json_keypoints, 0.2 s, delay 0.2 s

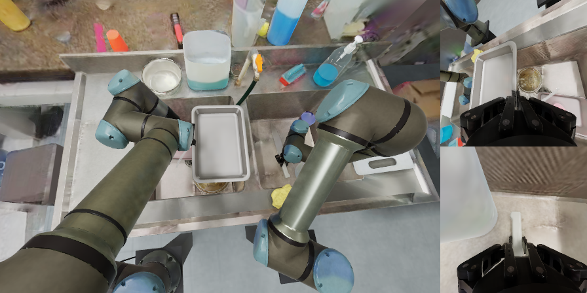R 401 -387 20, -34 -3 -94, -8 100 0, 25. L 439 101 400, -27 -50 -82, 3 85 -53, 4. Camera 188 57 1087, 31 -8 -95, -10 -99 5
{"right": {"points": [441.4, -383.6, 133.1, 402.7, -409.7, 20.3, 399.1, -364.7, 20.1]}, "left": {"points": [471.7, 161.2, 499.0, 439.4, 111.8, 393.9, 438.6, 91.1, 406.6]}}

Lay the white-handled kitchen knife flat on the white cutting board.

{"right": {"points": [440.2, -383.8, 145.7, 400.2, -397.8, 33.0, 398.6, -377.8, 32.9]}, "left": {"points": [472.0, 161.2, 499.3, 439.5, 110.0, 395.2, 438.8, 93.0, 405.8]}}
